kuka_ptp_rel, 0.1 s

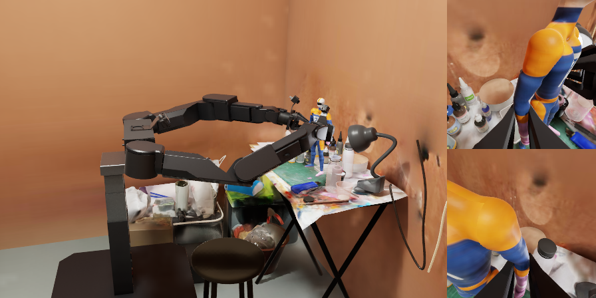R joints -82 10 31 -35 -46 26 38, 878 -92 206, 77 58 -25, 60 -80 0, 14. L joints 97 -16 -91 66 94 22 -17, 823 1 209, 87 -45 -22, -46 -89 1, 14. Torso joints 221. Base. Camera 88 -1721 771, 19 92 -34, 98 -21 0

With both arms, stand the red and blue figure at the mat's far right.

R: PTP_REL {A1 0.06, A2 0.11, A3 0.04, A4 -0.03, A5 0.04, A6 0.14, A7 -0.26}
R: GRIP(0.0)
L: PTP_REL {A1 -0.17, A2 0.11, A3 0.10, A4 -0.14, A5 0.06, A6 -0.10, A7 0.15}
L: GRIP(0.0)
